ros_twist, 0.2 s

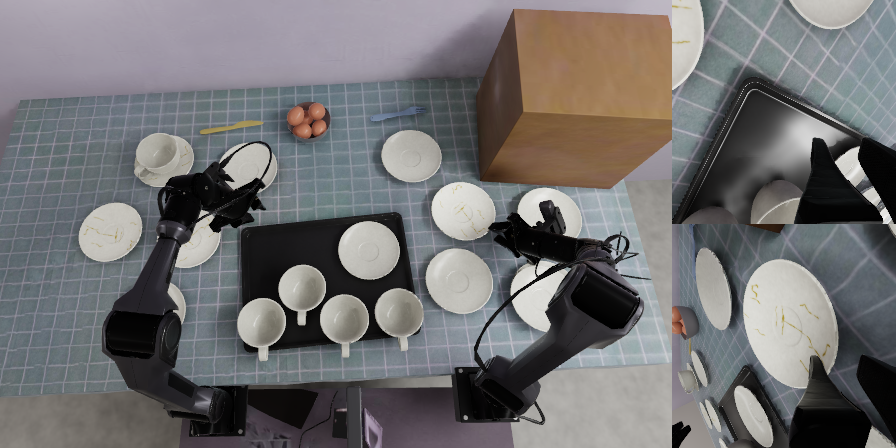R 336 -375 56, 52 48 -71, -52 -48 -71, 31. L 390 182 137, 19 -34 -92, 53 -76 39, 31. Camera -7 5 1033, 37 0 -93, -5 -100 -2

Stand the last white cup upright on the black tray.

right_twist: {linear: {x: 0.000, y: 0.000, z: 0.000}, angular: {x: 0.00, y: 0.00, z: 0.00}}
right_gripper: {position: 0.032}
left_twist: {linear: {x: 0.096, y: 0.107, z: 0.000}, angular: {x: 0.25, y: -0.32, z: -0.39}}
left_gripper: {position: 0.032}
